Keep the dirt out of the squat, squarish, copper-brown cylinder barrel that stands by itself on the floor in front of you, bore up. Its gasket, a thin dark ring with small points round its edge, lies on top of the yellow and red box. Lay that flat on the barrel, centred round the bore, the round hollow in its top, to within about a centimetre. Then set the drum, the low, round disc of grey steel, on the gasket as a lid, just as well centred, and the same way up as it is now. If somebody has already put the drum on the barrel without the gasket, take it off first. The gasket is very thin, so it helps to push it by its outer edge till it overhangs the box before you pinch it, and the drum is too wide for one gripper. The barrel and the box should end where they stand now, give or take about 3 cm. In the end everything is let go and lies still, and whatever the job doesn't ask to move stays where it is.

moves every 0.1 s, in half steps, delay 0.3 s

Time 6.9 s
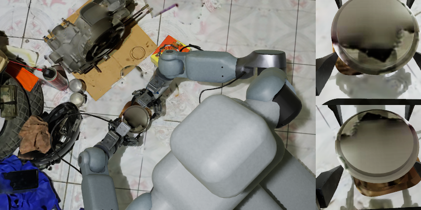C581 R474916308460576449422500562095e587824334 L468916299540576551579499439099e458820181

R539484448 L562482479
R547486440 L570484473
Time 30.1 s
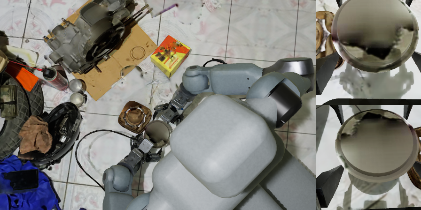C581 R494916295460576449421500562095e605819327 L487916285540576551579499439096e467814168

R437488525 L461488560
R442490519 L467490554
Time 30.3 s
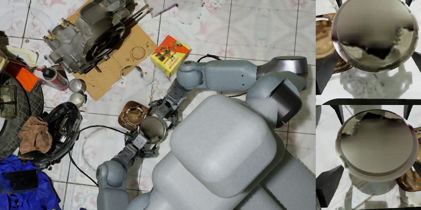C581 R488915299460576449421500562095e601821329 L481915289540576551579499439096e464816171

R448490514 L474490547
R458490506 L482488541
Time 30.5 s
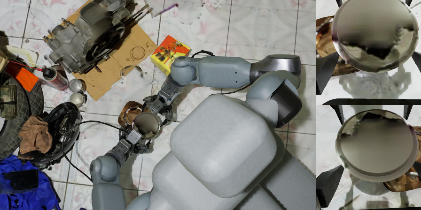C581 R483915303460576449421500562095e596823330 L476915293540576551579500439096e462818175

R465490502 L489488537
R469492498 L495492534
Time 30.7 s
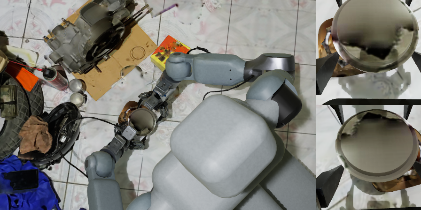C581 R478915307460576449421500562095e592824331 L472915296540576551579500439096e460819178

R472494495 L498494531
R474494492 L502494527
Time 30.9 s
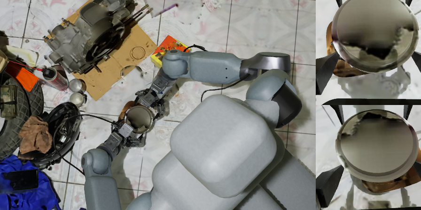C581 R476915309460576449421500562095e589825332 L469915299540576551579500439096e459820180

R476494491 L502492527
R476494491 L503492525
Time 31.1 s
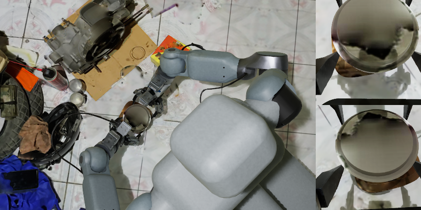C581 R474916310460576449421500562095e587825333 L467916300540576551579500439096e459821182

R476494491 L503492528
R479492490 L506492525
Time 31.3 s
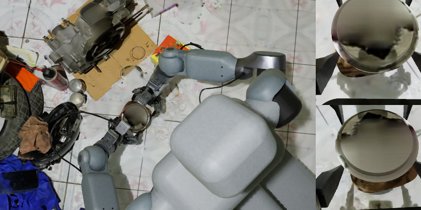C581 R473916311460576449422500562095e585825333 L466917301540576551579500439096e458822183

R483490486 L509490522
R486488483 L512488520
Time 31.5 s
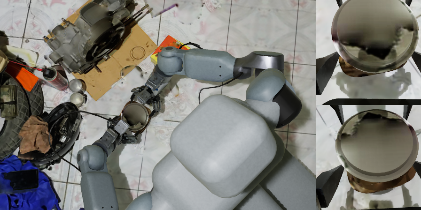C581 R472917312460576449421500562095e584826333 L465917302540576551579500439096e458822184

R487486482 L513486518
R487486482 L513486518
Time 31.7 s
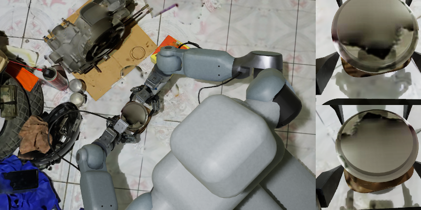C581 R471917313460576449422500562095e583826333 L464918302540576551579500439096e458822185

R487486482 L513486518
R487486482 L513486518
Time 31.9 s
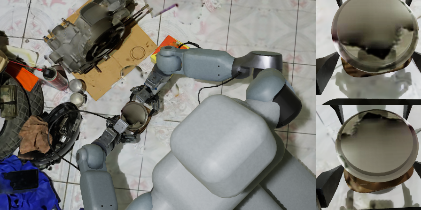C581 R471918313460576449422500562094e583826333 L464918302540576551579500439096e458822185

R486486483 L513486518
R486486483 L513486518
R488494483 L514492520
R488500483 L516496521
R488504486 L513500518
R490504487 L510500515
R490500490 L509498514
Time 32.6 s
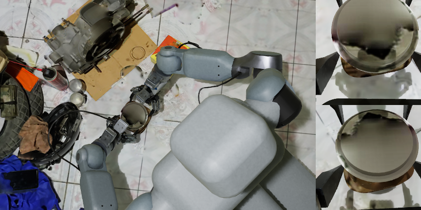C581 R471918313460576449422500562094e583826333 L464918302540576551579500439096e458822186

R493498493 L506496511
R496496496497500503514 L503496508504500499514
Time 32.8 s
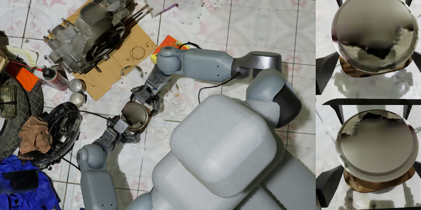C581 R471920313459575448422500562094e582826333 L464920302540576551579500439096e458823186

R497498497499500501508 L501498504501500499507
R501498504499500501506 L496500499501500499505
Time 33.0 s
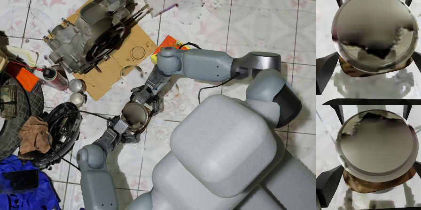C581 R471920313459575448421500562094e582826333 L464920302540576552579500439096e458823186

R507502513 L490502490
R513492518 L486492483
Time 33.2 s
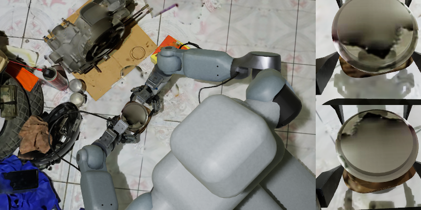C581 R471920313459575448421500562096e582826333 L464920303541575552579500439097e458823186

R516480524 L484480479
R517452528 L483454475
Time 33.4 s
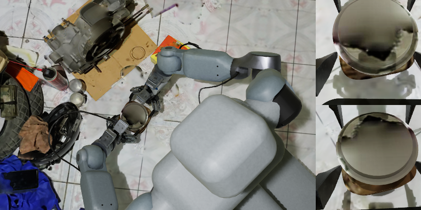C581 R471920312458574447421500562100e582826333 L464920303541574553579500439100e458823186

R522432529 L480434472
R522422532 L477424472
